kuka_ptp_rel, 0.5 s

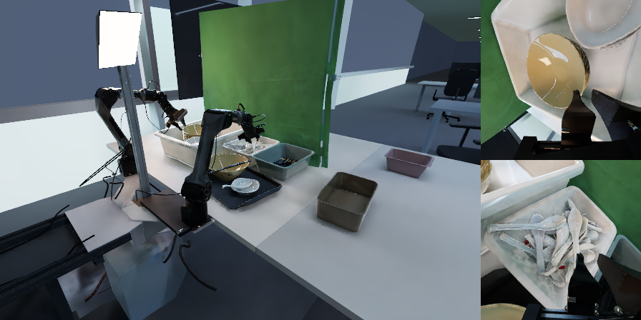R joints 18 119 -96 5 27 -34, 539 -97 145, 65 27 -71, 65 -68 33, 32. L joints 0 72 -56 -1 44 92, 328 286 188, 55 -2 -84, -84 2 -55, 25. Camera -410 -908 572, 66 63 -40, 70 -72 1

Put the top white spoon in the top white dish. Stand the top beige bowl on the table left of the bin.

R: PTP_REL {A1 0.31, A2 4.18, A3 -0.79, A4 0.53, A5 -2.32, A6 -0.28}
R: GRIP(31.4)
L: PTP_REL {A1 -1.42, A2 4.49, A3 3.00, A4 2.58, A5 -7.12, A6 -3.11}
L: GRIP(24.3)
